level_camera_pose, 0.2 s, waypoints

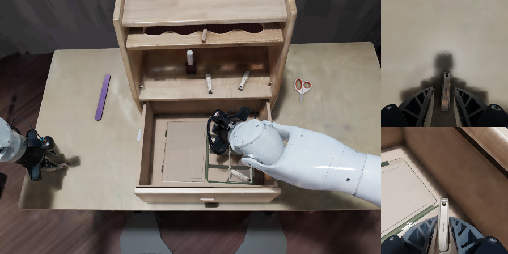R 52 783 343, -33 78 53, 64 -24 74, 13. L -456 818 242, 17 98 6, 29 1 -96, 25. Camera 867, -4 92 39, 100 5 0
R513696336467578553564476574013 L386705311517598506529501404025

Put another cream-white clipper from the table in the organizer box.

R513700335467578553563476574000 L386708310517598505526500403024
